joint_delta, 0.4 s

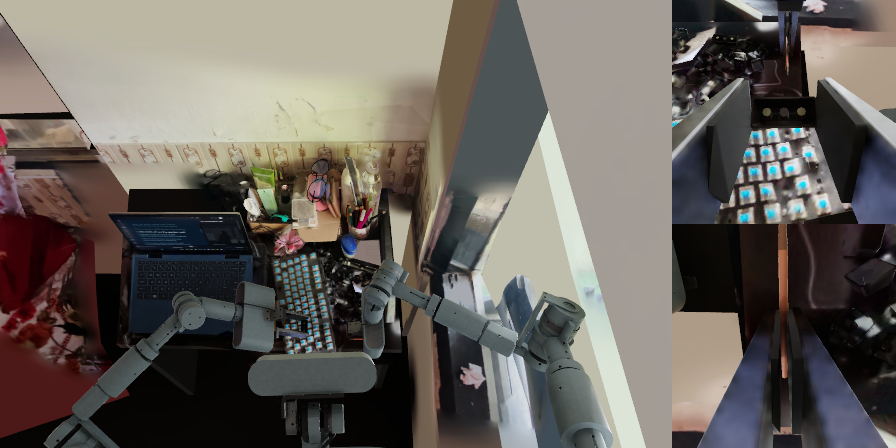R joints 10 79 16 -74 54 87 -30, 452 -120 22, 0 0 -100, 100 0 0, 3. L joints -155 -73 136 -100 -64 62 49, 459 54 119, -1 -81 -59, -100 0 1, 35. Camera 52 -25 1397, 48 -1 -88, -3 -100 0

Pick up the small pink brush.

R495502498508496493496515 L500500500500500500500493
